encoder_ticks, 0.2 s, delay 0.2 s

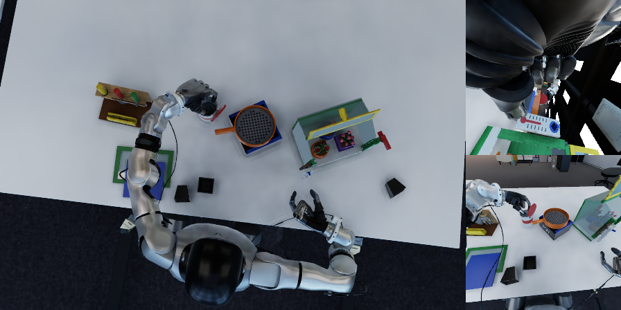R joints -11 -85 81 10 -85 80 -80, 219 -207 62, 95 29 7, 29 -96 3, 38, tips -14 -71 135, -14 -122 132, 0 -81 80, 14 -82 76, 29 -85 72. L joints -63 37 -49 57 -4 -25 -39, 409 101 81, -20 -46 -86, 93 -38 -1, 24, tips -6 74 133, -9 111 131, -1 80 80, 14 84 74, 31 84 74. Camera 85 -33 1461, 14 3 -99, 20 -98 0
1924,1076,2970,2158,1081,2956,1142,38,-14,-71,135,-14,-122,132,0,-81,80,14,-82,76,29,-85,72,1333,2474,1487,2699,2006,1761,1602,24,-6,74,133,-9,111,131,-1,80,80,14,84,74,31,84,74

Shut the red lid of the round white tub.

1924,1076,2970,2158,1081,2956,1142,40,-13,-72,135,-14,-122,132,0,-81,80,14,-82,76,29,-85,72,1287,2493,1501,2704,1983,1766,1539,29,-6,74,133,-9,111,131,-1,80,80,14,84,74,31,84,74
